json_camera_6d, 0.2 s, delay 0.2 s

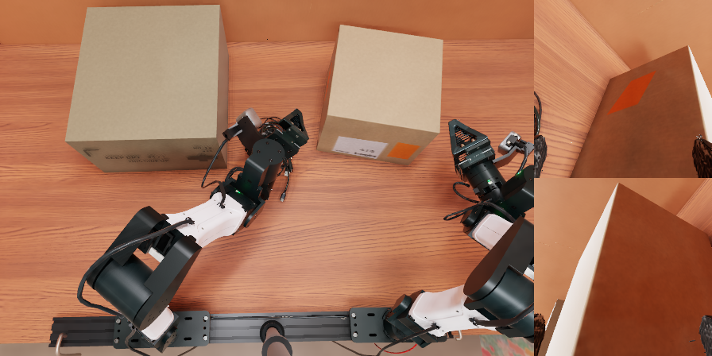R 402 -92 824, -31 -84 44, 47 27 84, 92. L 36 -117 846, 31 -75 59, 58 -34 -74, 92. Camera 919, 1 -33 -94
{"right": {"position": [0.402, -0.092, 0.824], "rotation": [0.828, -0.466, -0.311, 0.468, 0.271, 0.841], "gripper": 0.092}, "left": {"position": [0.036, -0.117, 0.846], "rotation": [-0.754, -0.570, -0.326, 0.579, -0.345, -0.739], "gripper": 0.092}}

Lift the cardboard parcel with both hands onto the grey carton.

{"right": {"position": [0.425, -0.142, 0.887], "rotation": [0.897, -0.428, 0.108, 0.070, 0.380, 0.922], "gripper": 0.092}, "left": {"position": [0.086, -0.194, 0.911], "rotation": [-0.822, -0.555, 0.127, 0.156, -0.434, -0.887], "gripper": 0.092}}
